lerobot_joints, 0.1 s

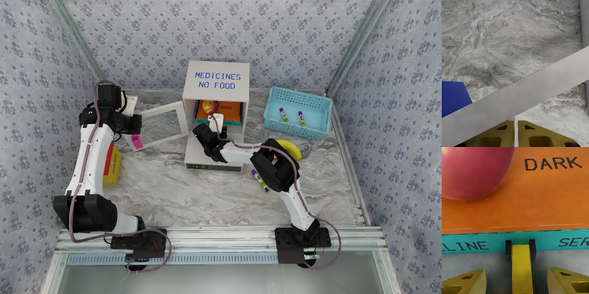R joints 48 127 83 4 46 32, 454 16 93, 89 -9 -45, -11 -99 -2, 38. L joints 1 82 85 -63 4 7, 348 307 258, 50 -5 -86, -10 -100 0, 0. Camera -161 -1 978, 50 0 -86, -1 -100 0
{"right_j1.pos": 47.8, "right_j2.pos": 126.6, "right_j3.pos": 83.0, "right_j4.pos": 3.9, "right_j5.pos": 45.8, "right_j6.pos": 32.1, "right_grip.pos": 41, "left_j1.pos": 0.7, "left_j2.pos": 81.7, "left_j3.pos": 85.3, "left_j4.pos": -62.8, "left_j5.pos": 4.5, "left_j6.pos": 7.3, "left_grip.pos": 0}

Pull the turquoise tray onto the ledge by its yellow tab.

{"right_j1.pos": 47.0, "right_j2.pos": 126.7, "right_j3.pos": 83.0, "right_j4.pos": 4.1, "right_j5.pos": 43.7, "right_j6.pos": 30.4, "right_grip.pos": 42, "left_j1.pos": 0.7, "left_j2.pos": 81.7, "left_j3.pos": 85.3, "left_j4.pos": -62.8, "left_j5.pos": 4.5, "left_j6.pos": 7.3, "left_grip.pos": 0}
